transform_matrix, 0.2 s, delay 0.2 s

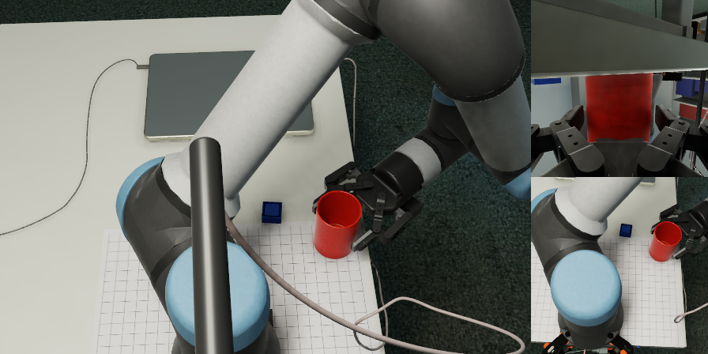R 191 -173 49, -60 80 -7, -80 -60 0, 80. Camera -338 -38 918, 58 -3 -81, -5 -100 0
matrix: 0.042 -0.802 -0.596 0.191 -0.054 -0.597 0.800 -0.173 -0.998 -0.002 -0.069 0.049; gripper: 0.080

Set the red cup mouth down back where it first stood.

matrix: 0.000 -0.799 -0.602 0.191 0.004 -0.602 0.799 -0.173 -1.000 -0.002 0.003 0.046; gripper: 0.040
